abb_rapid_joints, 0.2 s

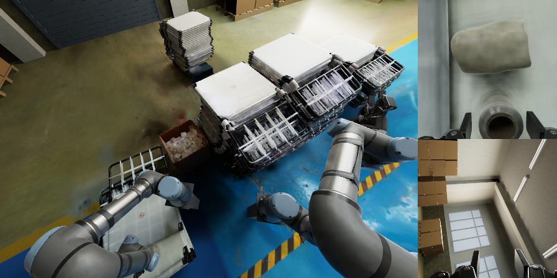R joints -120 -75 -115 -150 -108 100, 452 -609 1111, 93 -18 32, -33 0 94, 43. L joints 79 -137 -128 -3 92 -135, -423 494 407, -4 -4 -100, -83 -56 5, 62. Camera -116 -2 1587, 49 14 -86, 15 -99 -8
T_ROB_R: MoveAbsJ [-119.9,-75.0,-114.9,-150.2,-107.9,99.7], vmax, fine, tool0;
T_ROB_R: g_MoveTo 42.6;
T_ROB_L: MoveAbsJ [79.0,-137.4,-127.6,-3.3,92.3,-135.2], vmax, fine, tool0;
T_ROB_L: g_MoveTo 61.8;

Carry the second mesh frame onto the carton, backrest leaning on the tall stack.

T_ROB_R: g_MoveTo 42.3;
T_ROB_L: MoveAbsJ [78.6,-128.8,-129.7,-9.8,92.3,-134.6], vmax, fine, tool0;
T_ROB_L: g_MoveTo 61.7;
